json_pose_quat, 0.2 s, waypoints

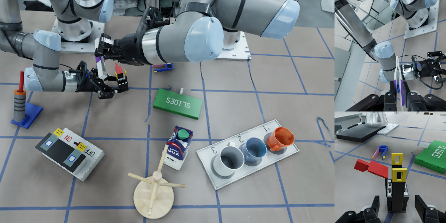R 324 -137 35, -34 80 -50, 92 39 0, 63. L 455 -131 341, -37 -76 -53, -22 63 -74, 16. Camera 881 -1 772, -51 8 -86, 2 100 8
{"right": {"position": [0.324, -0.137, 0.035], "rotation": [0.417, -0.477, -0.723, -0.276], "gripper": 0.063}, "left": {"position": [0.455, -0.131, 0.341], "rotation": [0.221, 0.017, -0.875, 0.430], "gripper": 0.016}}

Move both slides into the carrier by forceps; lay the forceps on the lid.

{"right": {"position": [0.322, -0.133, 0.033], "gripper": 0.062}, "left": {"gripper": 0.000}}
